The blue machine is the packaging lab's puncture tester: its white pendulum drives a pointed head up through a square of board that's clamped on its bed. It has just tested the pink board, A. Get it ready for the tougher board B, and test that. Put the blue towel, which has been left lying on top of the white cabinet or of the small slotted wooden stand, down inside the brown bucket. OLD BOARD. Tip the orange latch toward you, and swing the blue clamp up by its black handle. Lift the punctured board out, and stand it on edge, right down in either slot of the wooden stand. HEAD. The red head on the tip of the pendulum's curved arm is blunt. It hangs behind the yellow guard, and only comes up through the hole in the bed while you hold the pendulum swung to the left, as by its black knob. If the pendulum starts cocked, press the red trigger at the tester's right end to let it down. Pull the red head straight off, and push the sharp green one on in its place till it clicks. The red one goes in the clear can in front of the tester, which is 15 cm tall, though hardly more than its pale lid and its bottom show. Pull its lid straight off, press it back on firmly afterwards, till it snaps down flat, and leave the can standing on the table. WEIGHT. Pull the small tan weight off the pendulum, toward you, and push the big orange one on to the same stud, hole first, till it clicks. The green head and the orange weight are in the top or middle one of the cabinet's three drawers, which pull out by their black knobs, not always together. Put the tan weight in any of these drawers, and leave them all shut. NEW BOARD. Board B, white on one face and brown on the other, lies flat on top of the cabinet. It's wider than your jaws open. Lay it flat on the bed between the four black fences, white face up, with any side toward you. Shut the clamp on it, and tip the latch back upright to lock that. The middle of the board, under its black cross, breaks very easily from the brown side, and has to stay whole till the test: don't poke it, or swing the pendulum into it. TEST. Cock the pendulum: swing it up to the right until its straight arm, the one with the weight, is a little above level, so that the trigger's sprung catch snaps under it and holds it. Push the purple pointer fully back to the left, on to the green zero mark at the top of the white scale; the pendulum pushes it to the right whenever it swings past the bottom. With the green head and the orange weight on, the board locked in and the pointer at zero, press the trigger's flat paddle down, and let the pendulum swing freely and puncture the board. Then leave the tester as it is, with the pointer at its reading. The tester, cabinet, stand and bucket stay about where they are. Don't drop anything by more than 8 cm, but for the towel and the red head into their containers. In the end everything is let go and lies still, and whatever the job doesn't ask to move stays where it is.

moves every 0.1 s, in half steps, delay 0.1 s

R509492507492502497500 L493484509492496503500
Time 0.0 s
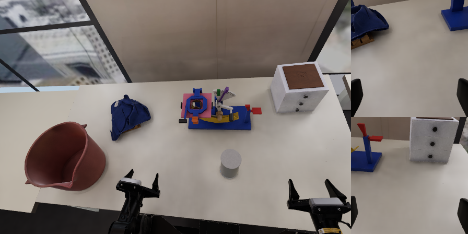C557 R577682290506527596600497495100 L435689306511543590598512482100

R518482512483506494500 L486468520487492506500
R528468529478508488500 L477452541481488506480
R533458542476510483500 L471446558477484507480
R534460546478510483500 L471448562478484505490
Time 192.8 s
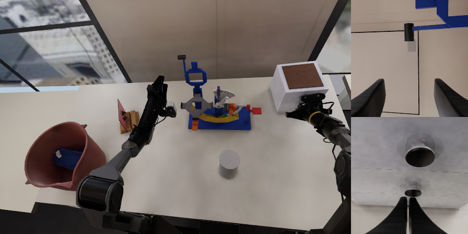C557 R603704375503563578600497499000 L464641381535486593501599514052

R504482503506502503500
R504484503
R504486502
R504488502
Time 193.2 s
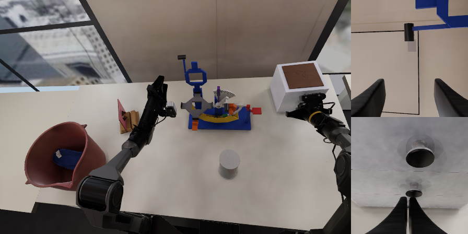C557 R603703375503562579600498498000 L464641381535486593501599514052

R504490502
R502496500
R498500500
hold
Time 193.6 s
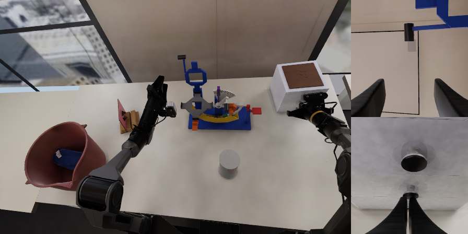C557 R604702375503561579600498498000 L464641381535486593501599514052

hold
R501496478498500502500
R504490453498502502500
R502486447497516508500
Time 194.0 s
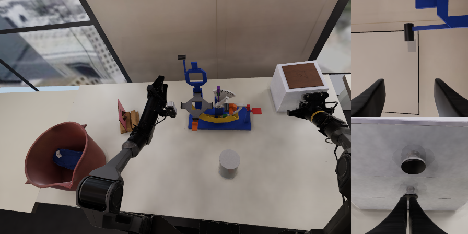C557 R604700374503560580600498498000 L464641381535486593501599514052

R496492450492530513500
R493492463492540515540
R490490471492546517540
R489490475494546519540
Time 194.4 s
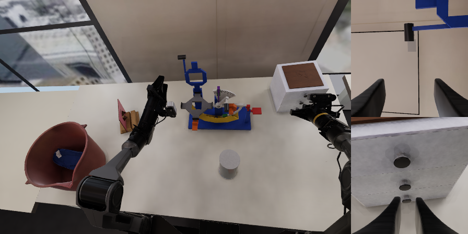C557 R605693369512559580598505482022 L464641381535486593501599514052

R491492477494546519540
R494488481496546519540
R496482486500546518537
R499478490502544516521
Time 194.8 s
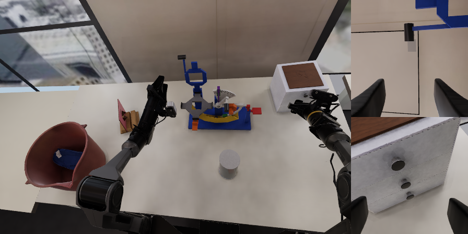C557 R603689366525562575589516457086 L464641381535486593501599514052

R499476490500544518507
R497480490501544522500
R495482491501542524500
R491486493499540526500
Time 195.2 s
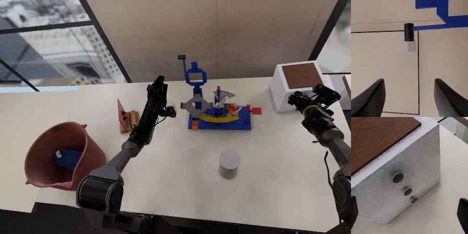C557 R602682366535563570574527439099 L464641381535486593501599514052

R489488493497540527500
R486494498495538529500
R484504500494536531500
R483514506492534533500
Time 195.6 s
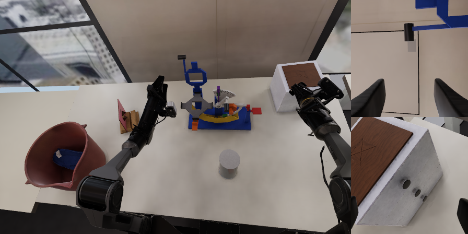C557 R600676367539566564554540426099 L464641381535486593501599514052

R481518510492532535500
R480522517492530537500
R479524523493528539500
R479528529491524539500
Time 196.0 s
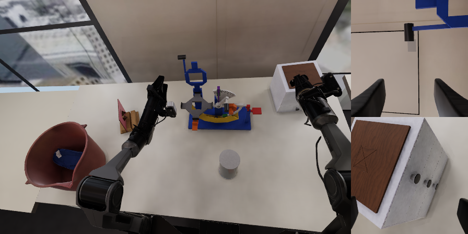C557 R597674371535573558530550419099 L464641381535486593501599514052

R480530531491524539500
R486534532491522539500
R493536529490520537500
R498536520489516529500
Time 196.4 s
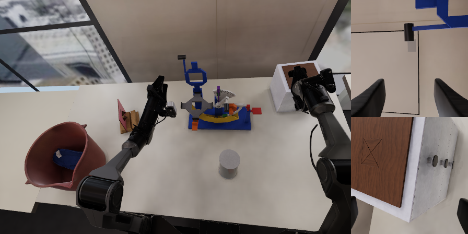C557 R593675378524580555508555417099 L464641381535486593501599514052

R500538514489512524500
R499536510490510519500
R499536510490510517500
R501534508492510517500
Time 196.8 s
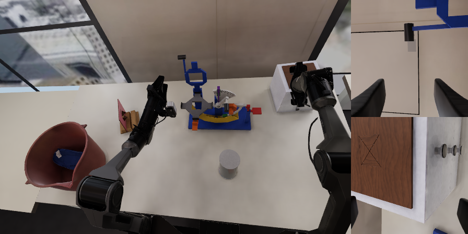C557 R592676383516583554495555417099 L464641381535486593501599514052

R502532504491508511500
R502532504491506511500
R501534506490506513500
R500534504490506513500
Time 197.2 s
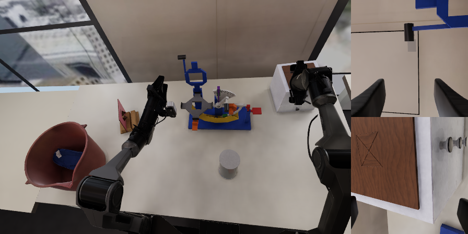C557 R592677385512584553488555417099 L464641381535486593501599514052

R502532498491506507500
R503530494490504503500
R503528494490502501500
R505528493490502501500
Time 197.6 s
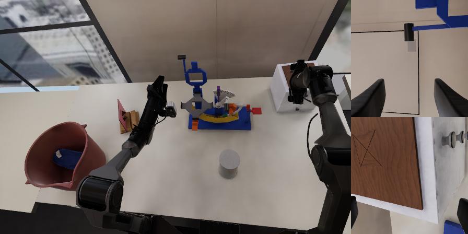C557 R591678386509584553484554417099 L464641381535486593501599514052

R505528491490502501500
R503524492492502501500
R503516494
R502510496
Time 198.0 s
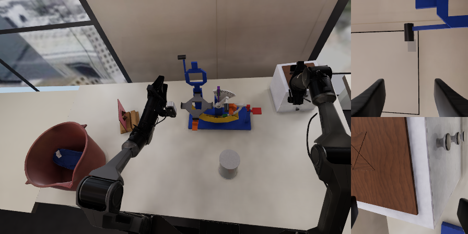C557 R592680386509586551484551416099 L464641381535486593501599514052

R502508498
R502506498
hold
hold
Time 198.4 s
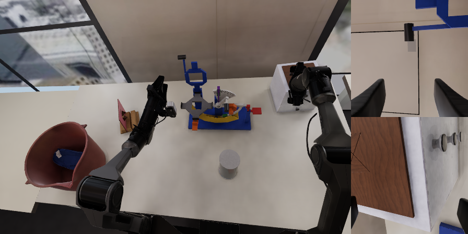C557 R592681385509587549483550415099 L464641381535486593501599514052

hold
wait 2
R503506512502500498500
R505514522
R505518522502500496500
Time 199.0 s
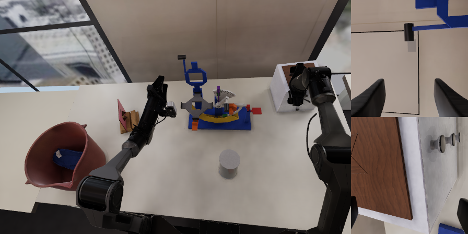C557 R592682386509587549483550415099 L464641381535486593501599514052

R504516518
R501514510
R499510508502498498500
R497514504498498500500
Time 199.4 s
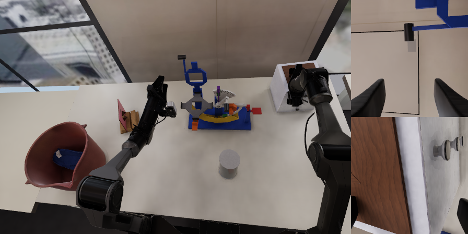C557 R593686387510587548483549415099 L464641381535486593501599514052

R496516500
R496514500
R496514500
R496514500
R496514500
R497514490
R497516478
R498516470
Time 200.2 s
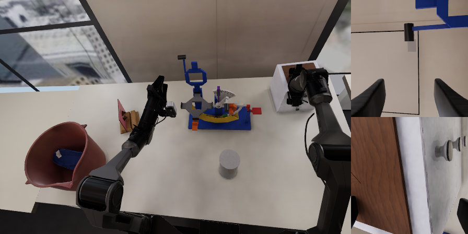C557 R593686387511586549484551415099 L464641381535486593501599514052

R497514462
R497514460494500501500
R499514458494500501500
R499514458494500501500
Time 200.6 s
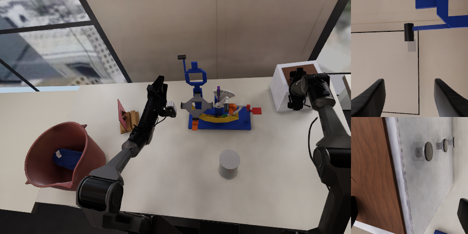C557 R593686383510586550484551415100 L464641381535486593501599514052

R499514458494500501500
R499514460494500501500
R499514460494500501500
R499514462494500501500
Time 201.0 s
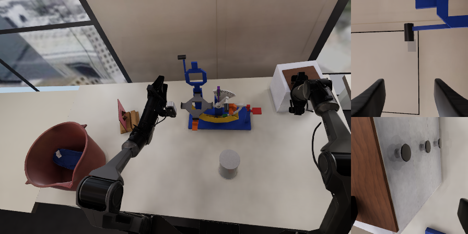C557 R593686378511586550484551415100 L464641381535486593501599514052

R500514464494500501500
R500514470494500501500
R499512474494500501500
R500512480494500501500
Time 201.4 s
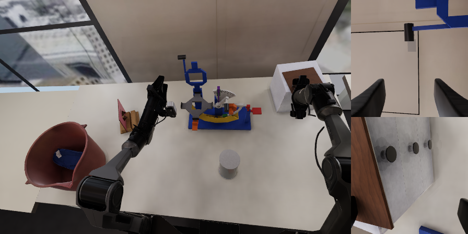C557 R593686373511586550484551416100 L464641381535486593501599514052

R500512484494500501500
R501512488494500501500
R499512488494500501500
R499510490
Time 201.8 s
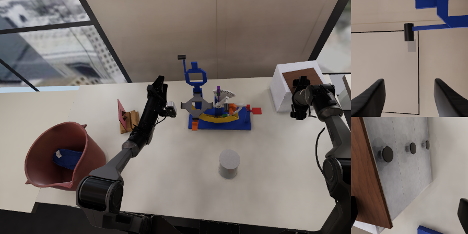C557 R592686372511586550484551416100 L464641381535486593501599514052

R499506492
R500502496498500500500
R500498498
R500494498
R500488498
R500476498
R500466498502500500500
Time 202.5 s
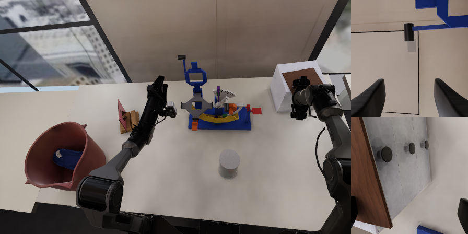C557 R592686372511586549484550415100 L464641381535486593501599514052

R500468502
R501472506
R501472510508500499500
R499472512508500499500
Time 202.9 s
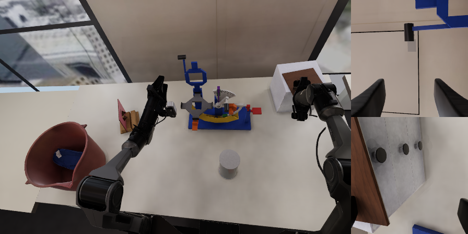C557 R593686370510588546484548414100 L464641381535486593501599514052

R499472512508500499500
R499474510508500499500
R499482508
R499488506
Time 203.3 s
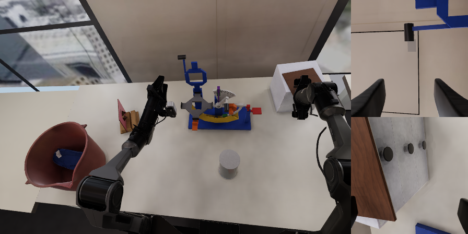C557 R593683371511587548484549414100 L464641381535486593501599514052

R500494504
R500496504
hold
hold
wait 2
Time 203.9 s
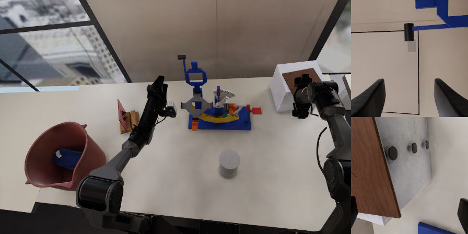C557 R593682371511587549484550415100 L464641381535486593501599514052

hold
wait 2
R498496498508500501500
R498492496517500504500
R497490492527500505500
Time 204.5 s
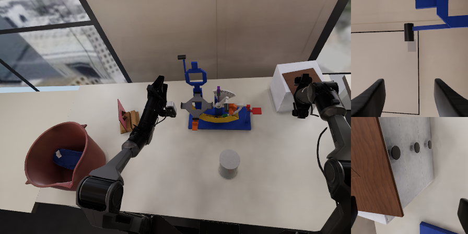C557 R593681372511585552484553417100 L464641381535486593501599514052

R497492490533500506500
R497494492535500504470
R497496494532500500470
R497496494532500498484
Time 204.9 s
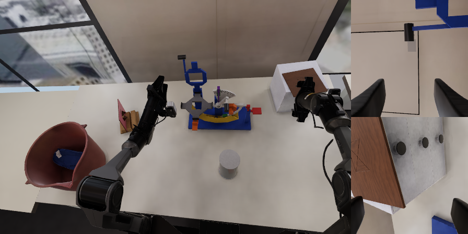C557 R592679370509574566481567428079 L464641381535486593501599514052

R497498494532502496500
R498500496532502494500
R498502498530502494500
R498502498529502492500
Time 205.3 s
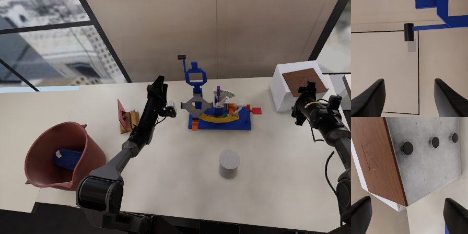C557 R592679370511561579481579442071 L464641381535486593501599514052

R496502498529504490500
R496502497529504488500
R498502496529506486500
R500502496527508487500
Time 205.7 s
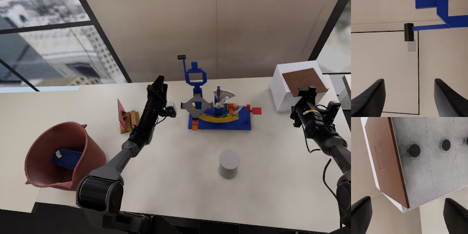C557 R593679370516546587483588456071 L464641381535486593501599514052

R498502498526508485500
R500508498524508485500
R502514498524510485500
R500516498522510485500
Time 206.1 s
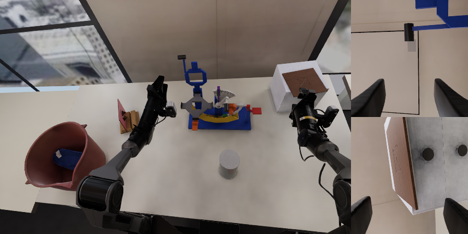C557 R593677370523529593488596473071 L464641381535486593501599514052

R500516500522512485500
R500516502522512485500
R500516504522514483500
R499518510520514485500
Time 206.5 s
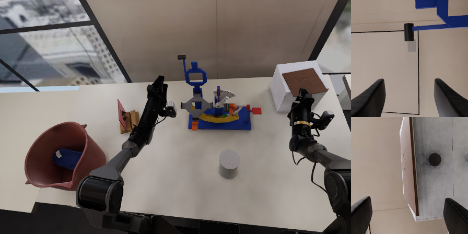C557 R594678371531513594494599488071 L464641381535486593501599514052

R500520518518514486500
R503516526513510490500
R506508530509508493500
R507506525503504496480
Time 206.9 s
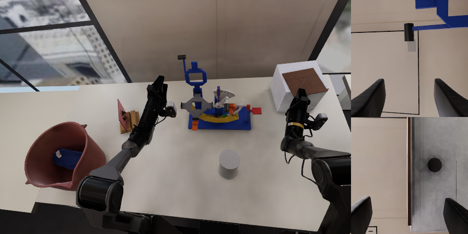C557 R595680374539501592499600499071 L464641381535486593501599514052

R505506522500502496480
R504508516498500496491
R501512512
R503516506
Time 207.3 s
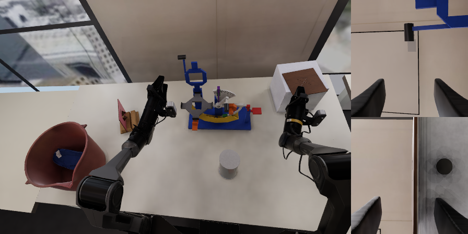C557 R595679377540498592500600502051 L464641381535486593501599514052

R500516504494500499500
R500516502494500499460
R500514502496500497460
R500516502496500497465
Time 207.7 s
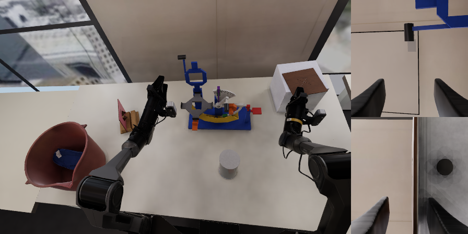C557 R596679378540498592500600502026 L464641381535486593501599514052

R500512500496500498484
R500506500
hold
hold
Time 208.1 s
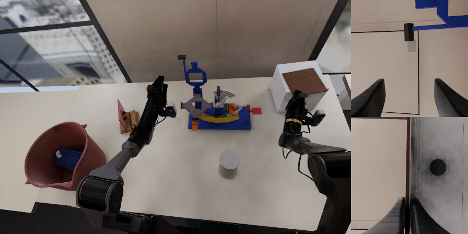C557 R596681378540499592501600500004 L464641381535486593501599514052

R498488500
R498476500
R495458495
R495442491
R493432489
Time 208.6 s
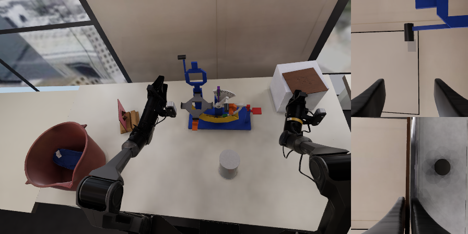C557 R596678378539501592501600498004 L464641381535486593501599514052

R492432487
R493452491
R493470495
R494484497
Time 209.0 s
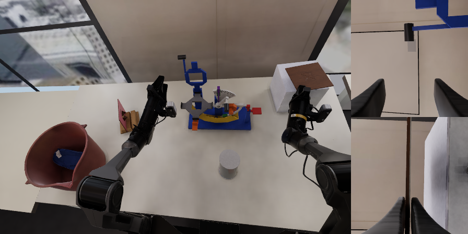C557 R596670376540501592502600498004 L464641381535486593501599514052

R494486499
R494486499
R492486499
R494488499
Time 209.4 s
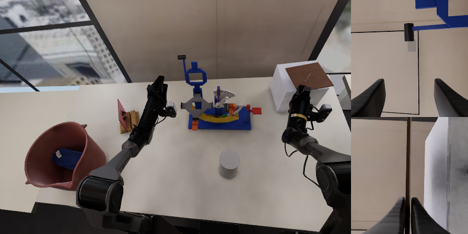C557 R596670376540501592501600498004 L464641381535486593501599514052

R496490498
R498494500
hold
hold
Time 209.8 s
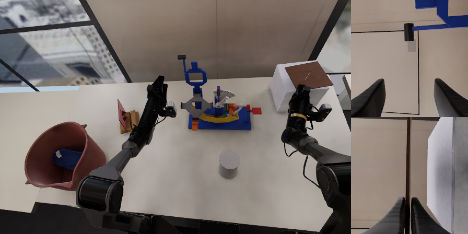C557 R595669376540500592501600499004 L464641381535486593501599514052

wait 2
R492494499497498492497
R482492500492496483497
R466488500484494470497
R454488502479492462497
R440486503479488458497
